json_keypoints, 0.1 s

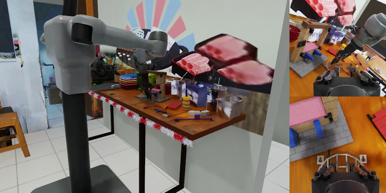R 506 -48 43, 26 -2 -96, -4 -100 1, 30. L 379 171 199, 42 -86 -28, -70 -51 50, 26. Camera -308 -1114 399, 57 78 -25, 81 -58 1
{"right": {"points": [474.0, -45.7, 158.9, 506.6, -23.2, 42.9, 504.6, -72.7, 43.3]}, "left": {"points": [328.6, 274.5, 232.8, 363.2, 159.5, 210.2, 395.5, 183.1, 187.0]}}

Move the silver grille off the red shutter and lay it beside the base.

{"right": {"points": [463.2, -25.3, 157.2, 494.9, -6.6, 41.6, 495.9, -42.4, 41.6]}, "left": {"points": [328.5, 274.6, 232.7, 362.9, 159.5, 210.2, 395.4, 183.2, 186.9]}}
